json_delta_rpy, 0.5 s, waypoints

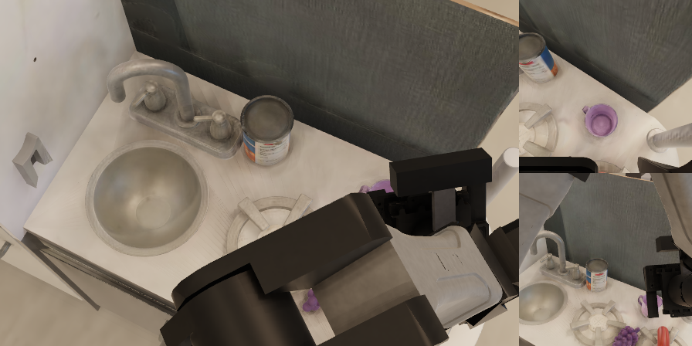R 369 -172 90, 59 42 -69, 60 -80 2, 74. Camera 76 -126 883, 33 17 -93, 46 -89 0

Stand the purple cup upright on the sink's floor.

{"arm": {"position": {"x": 28.5, "y": 27.6, "z": -33.5}, "rotation": {"roll": 0.7, "pitch": 1.3, "yaw": -0.1}}}
